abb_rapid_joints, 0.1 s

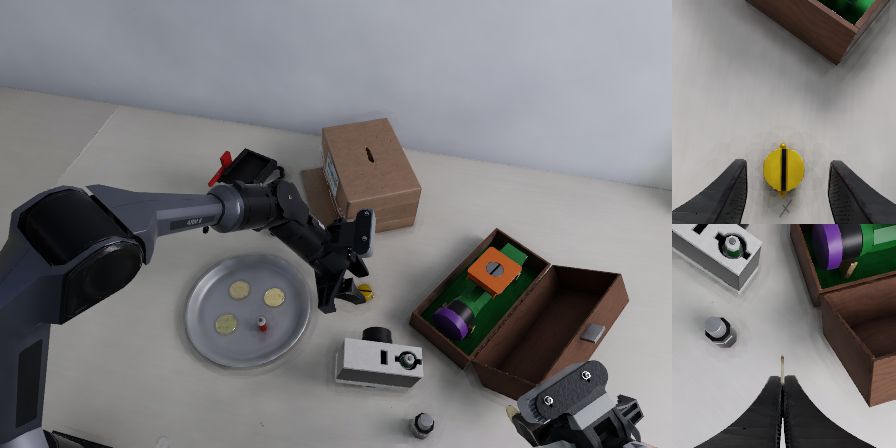R joints -23 50 -27 34 59 -75, 176 -241 151, 41 39 -83, 70 -72 1, 1. L joints -29 125 -80 -49 42 90, 365 -11 41, 5 -57 -82, -99 -12 2, 44. Camera 1 -67 688, 58 15 -80, 25 -97 0
T_ROB_R: MoveAbsJ [-23.0,49.5,-26.9,34.3,59.1,-74.7], vmax, fine, tool0;
T_ROB_R: g_MoveTo 0.7;
T_ROB_L: MoveAbsJ [-29.0,124.6,-79.9,-49.2,41.7,90.2], vmax, fine, tool0;
T_ROB_L: g_MoveTo 43.9;

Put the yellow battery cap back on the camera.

T_ROB_R: g_MoveTo 0.0;
T_ROB_L: MoveAbsJ [-30.1,125.8,-79.6,-50.5,39.2,91.6], vmax, fine, tool0;
T_ROB_L: g_MoveTo 43.4;
